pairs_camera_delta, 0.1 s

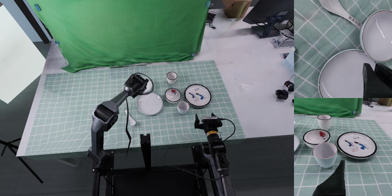R 329 103 946, 0 -62 79, 100 -7 -6, 84. L -40 -47 1082, 2 18 98, 63 -76 13, 11. Camera 1022, -2 -50 -86

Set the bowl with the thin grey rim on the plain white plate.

R: position x=-1 y=-20 z=-1 rotation rx=-8.8 ry=-0.2 rz=+1.4 grip=-41 | L: position x=-21 y=-18 z=+23 rotation rx=-2.9 ry=-0.6 rz=+0.3 grip=+29
